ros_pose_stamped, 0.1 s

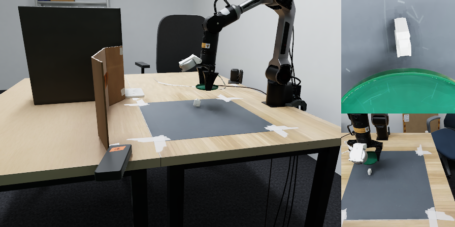R 291 -22 90, 6 -1 -100, -9 -100 0, 86. Camera 622 932 300, -19 -93 -31, -98 20 0
pose: {position: {x: 0.2905, y: -0.0216, z: 0.0896}, orientation: {x: 0.999, y: -0.046, z: 0.028, w: 0.004}}
gripper: {position: 0.0861}

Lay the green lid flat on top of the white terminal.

pose: {position: {x: 0.2990, y: -0.0219, z: 0.0827}, orientation: {x: 0.999, y: -0.044, z: 0.028, w: 0.002}}
gripper: {position: 0.0755}
